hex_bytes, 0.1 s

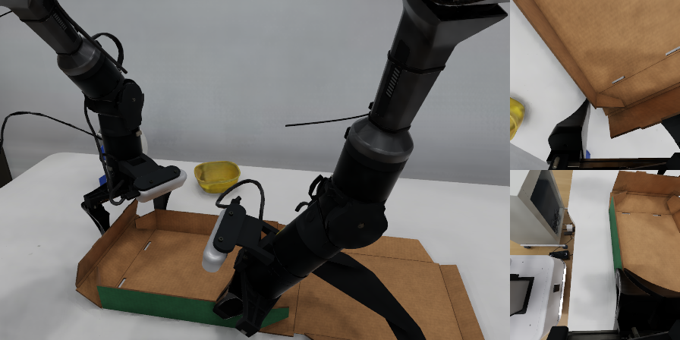R -40 396 397, -62 77 16, 18 -5 98, 2. L -207 398 592, 0 100 -1, -66 -1 -75, 100. Camera 435, 0 45 89, 100 0 0

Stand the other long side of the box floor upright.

80080080080A7F17F2FFF8477DD7C87507E77F1000
